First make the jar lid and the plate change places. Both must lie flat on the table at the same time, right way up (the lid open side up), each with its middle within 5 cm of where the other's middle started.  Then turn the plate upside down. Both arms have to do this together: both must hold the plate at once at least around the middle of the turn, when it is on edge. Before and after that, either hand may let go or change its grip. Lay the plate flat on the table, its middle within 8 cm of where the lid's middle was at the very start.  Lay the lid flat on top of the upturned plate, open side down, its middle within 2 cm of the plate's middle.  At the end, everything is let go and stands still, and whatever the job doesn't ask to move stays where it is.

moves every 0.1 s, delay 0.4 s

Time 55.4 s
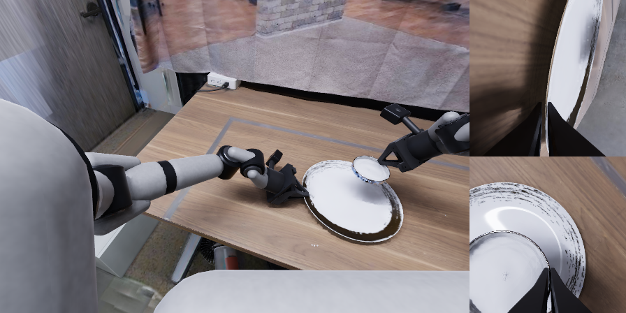C546 R593610350476588541587501549003e621527257 L550631340588547498547412500004e450568296

L500498500
L501497500
L501497500
L501497500
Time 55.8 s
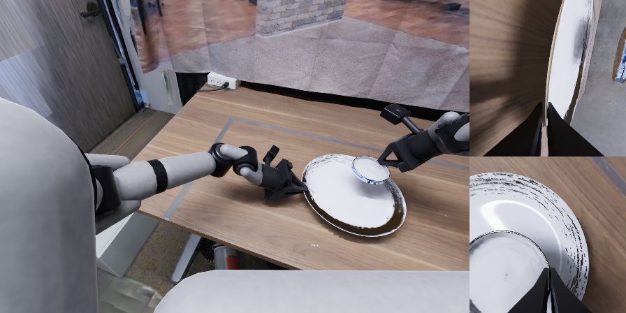C546 R593610350476588541587501549003e621527257 L549627340591542499542409499004e448568295

L501497500
L500498500
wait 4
L486496502
L471493504500499500497
L470495507
R494502498 L469497511500497501497e484496492
R489505495 L469496510500497500497e485499491
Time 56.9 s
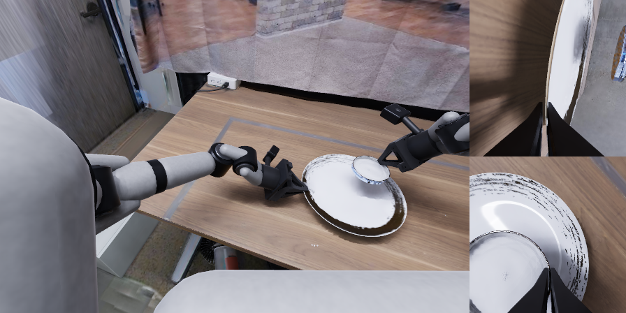C546 R593610350476588541587501549003e621527257 L548626340592540498540408499004e446567295

R484506493 L466500510500497500497
R485509493 L462507509499497501497
R485508495499499500498 L464505511500497501497
R485508495 L462504513500496502497
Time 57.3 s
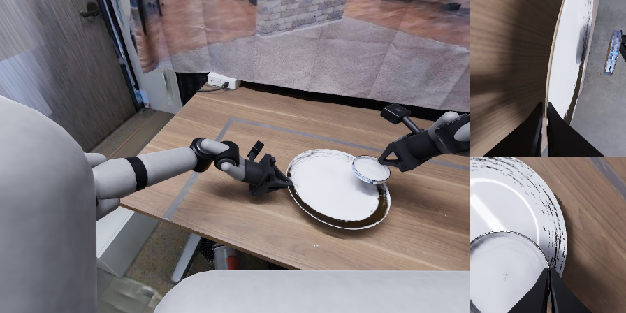C546 R593610349477588542587499549003e621527258 L536622345592539502539408500004e440564292

R488506496 L474504508500498502497
R493512495 L474503509500498502497
R493517495 L470501511500497501497e493500495
R492521495 L463501515501496501497e492499495
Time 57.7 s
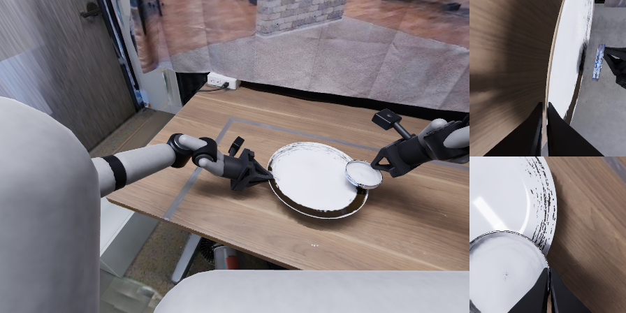C546 R587613348477588542587499549003e621529258 L522623348592539505539408503004e435562290

R495514497 L472506509500497502497
R498515500 L475508504498498501497
R501521501 L471504508499498500497
R500527500 L464502513500496501497
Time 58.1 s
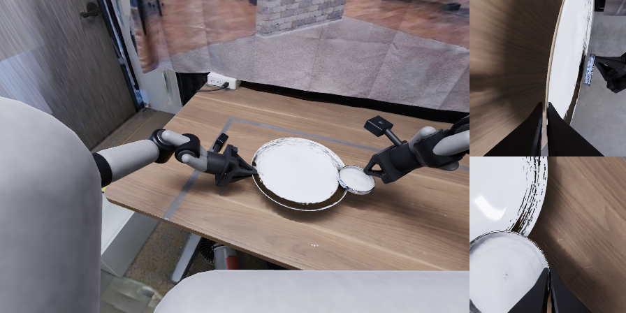C546 R584618346476588540587501550003e621533259 L511622354592539510539408503004e432561288

R499519499 L473504508500497502497
R499515499 L475504507500498502497
R499515501 L471502510500498501497
R500518500 L464502514500496501497
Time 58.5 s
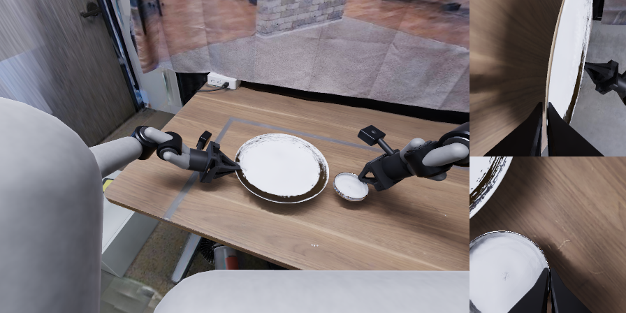C546 R584625346476588540587501550003e621537260 L500623357591539512538408506004e431560288

R500512500 L477502509
R500509500 L479503508500499502497
R500509501 L474505509499499502497
R500509500 L471505511499497502497
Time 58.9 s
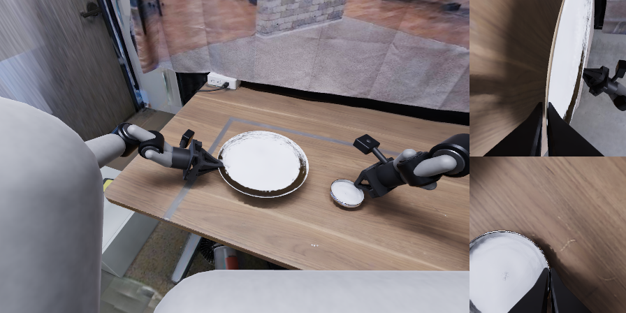C546 R584632346476588540587501550003e621542261 L488624361590540516539408508004e430559288

R500505500500500500522 L475511506499498504497
R500503499500500500522 L480517503499500506497
R500503499500500500514 L488518502499501507497
L494515501499501508497
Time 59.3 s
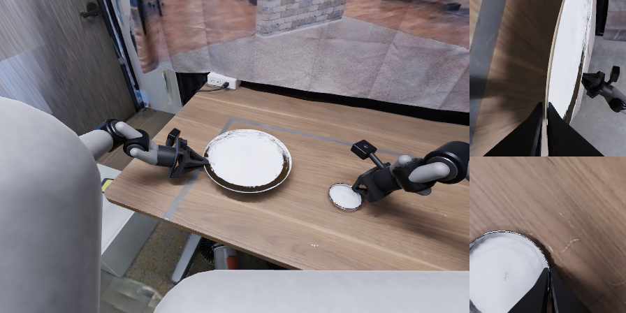C546 R584634346476588540587501550003e621544261 L477626364589542519541409510004e432559290

R497488501500501501500 L497509501499501506521
R493475503499501502500 L496508500499500505521
R485472507498503506500 L496506499499500504516e499503499
R481475513497505510500 L496504499499500503500
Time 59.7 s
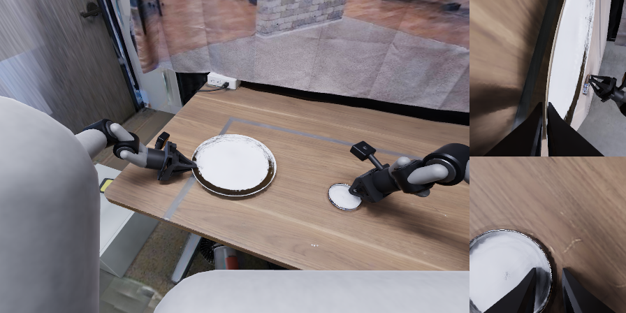C546 R584635346476588540587501550023e621544262 L472632365586547518546412510004e434560292

R476485514495506514500 L489506496499500503500
R473490514494507516500 L480508492498500504500
R472490515494507516500 L480501493
R471489515494506516500 L479496494
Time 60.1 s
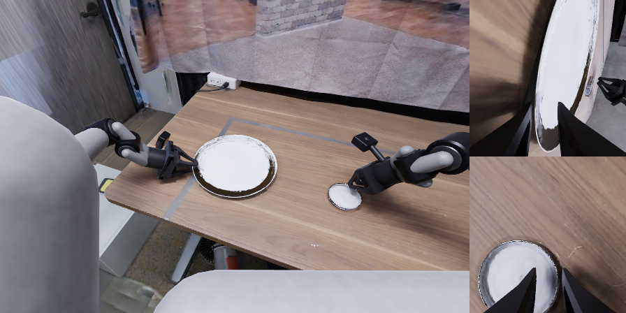C546 R579627348470587539589510545023e621543263 L472631366586548519547412510023e435560292

R472489516494507517500 L483488497
R472489516494507517500 L486483499
R471490515493507516500 L492485501
R472489515494507516500 L499491503
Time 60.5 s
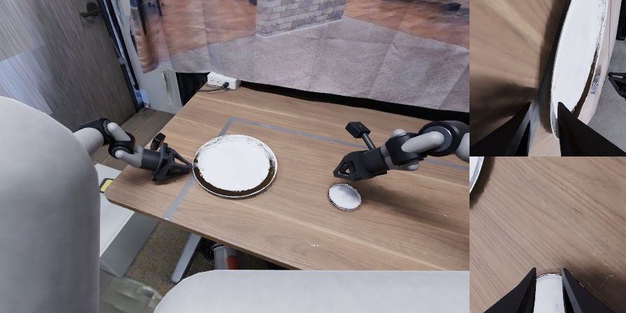C546 R569624354456582536588533534023e618548267 L466633363584551517550414512023e433559291

R471491514493506516500 L501498500
R473495512492505515500
R471502507490504515500
R470506503489502515500
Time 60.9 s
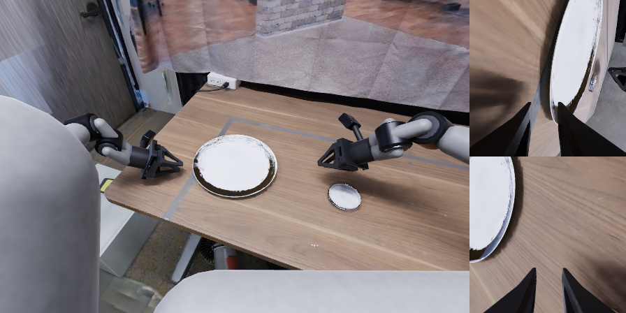C546 R558620360441573535580556521023e615555272 L461629363584552518550414512023e431557290

R472508501488501513500e483509517
R475507500490501511500e484504516
R478502501493500509500
R487498501496499506500 Le502494502
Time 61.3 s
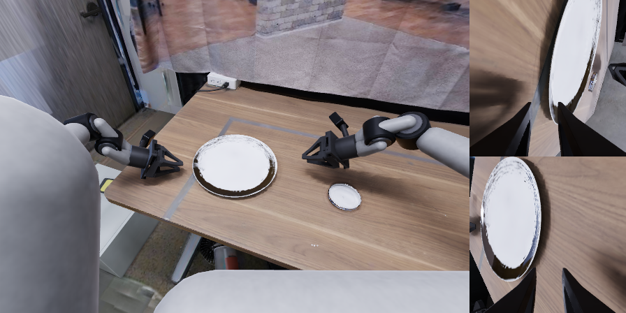C546 R548622363429564530568573507023e609561278 L461629363584552518550414512023e431557290

R489499500496499505500 Le502494503
R489500500496500505500 L499496504
R488500501496500506500 L499495504
R489500500496500505500 L500498502
